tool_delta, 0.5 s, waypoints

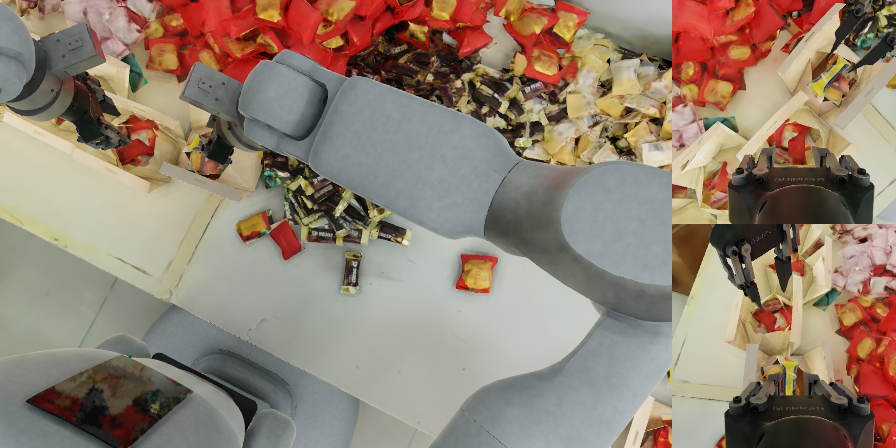R -186 841 257, -47 87 17, 34 0 94, 27. L -308 849 271, 13 99 5, 38 0 -93, 45. Camera 960, 0 99 15, 100 0 0

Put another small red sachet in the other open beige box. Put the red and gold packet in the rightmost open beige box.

R501500500500500500499 L500501492500500500499
